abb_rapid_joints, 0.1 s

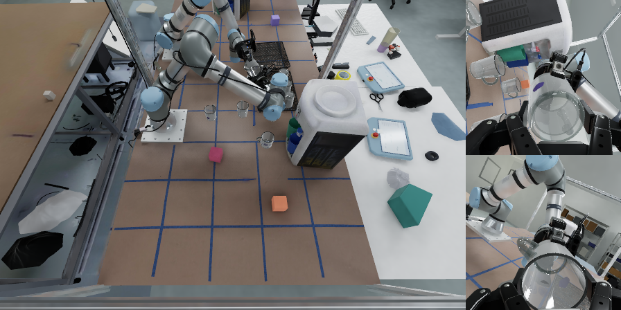R joints 76 -51 79 -29 -35 150, 536 -145 233, -34 94 0, 82 30 50, 73. L joints -103 -135 -109 64 33 -78, 524 -114 236, 35 -94 0, -20 -7 98, 66. Camera 432 -1123 1004, -2 48 -88, 100 0 -2
T_ROB_R: MoveAbsJ [75.5,-51.2,78.8,-28.5,-35.4,150.0], vmax, fine, tool0;
T_ROB_R: g_MoveTo 73.3;
T_ROB_L: MoveAbsJ [-102.9,-134.8,-108.7,63.8,32.9,-77.7], vmax, fine, tool0;
T_ROB_L: g_MoveTo 66.1;

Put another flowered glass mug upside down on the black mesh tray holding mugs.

T_ROB_R: g_MoveTo 39.1;
T_ROB_L: g_MoveTo 26.2;
